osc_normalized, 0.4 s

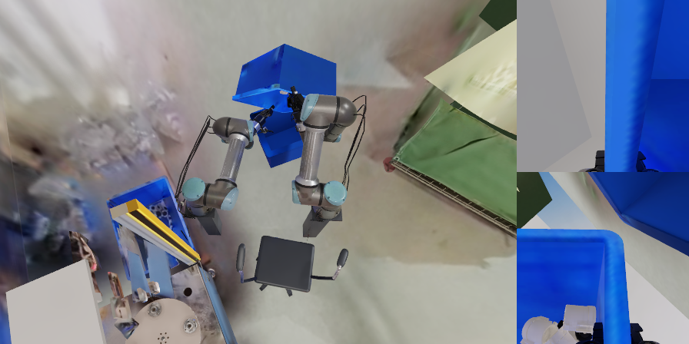R -742 44 469, -81 58 1, -40 -54 -74, 22. L -490 124 968, -66 -40 63, -41 -52 -75, 22. Camera 512 -14 2193, -41 -1 -91, -3 100 0

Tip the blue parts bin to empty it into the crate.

[0.038, -0.006, 0.013, 0.019, 0.208, 0.002, 1.00, 0.412, -0.045, -0.247, 0.019, 0.210, 0.001, 1.00]
